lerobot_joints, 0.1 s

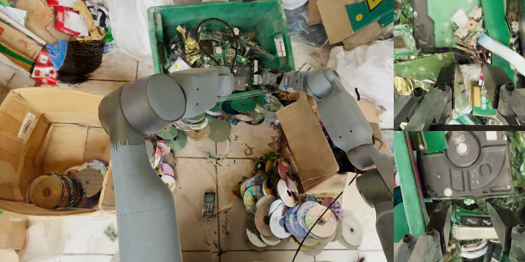R joints -11 67 -12 44 -17 13 -49, 739 -135 261, 48 55 -68, 83 -6 55, 42. L joints -35 -82 111 -66 -63 25 8, 710 35 290, 56 -11 -82, -83 1 -56, 27. Camera 148 196 1158, 37 -9 -92, -4 -100 9
{"right_j1.pos": -11.2, "right_j2.pos": 66.9, "right_j3.pos": -11.9, "right_j4.pos": 43.9, "right_j5.pos": -16.9, "right_j6.pos": 12.9, "right_j7.pos": -48.9, "right_grip.pos": 41, "left_j1.pos": -35.2, "left_j2.pos": -81.7, "left_j3.pos": 111.0, "left_j4.pos": -66.0, "left_j5.pos": -63.3, "left_j6.pos": 25.1, "left_j7.pos": 7.7, "left_grip.pos": 26}

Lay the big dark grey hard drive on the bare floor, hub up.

{"right_j1.pos": -10.7, "right_j2.pos": 67.9, "right_j3.pos": -12.2, "right_j4.pos": 41.8, "right_j5.pos": -17.3, "right_j6.pos": 13.7, "right_j7.pos": -48.1, "right_grip.pos": 41, "left_j1.pos": -33.5, "left_j2.pos": -81.4, "left_j3.pos": 109.6, "left_j4.pos": -64.3, "left_j5.pos": -62.0, "left_j6.pos": 25.2, "left_j7.pos": 8.3, "left_grip.pos": 26}
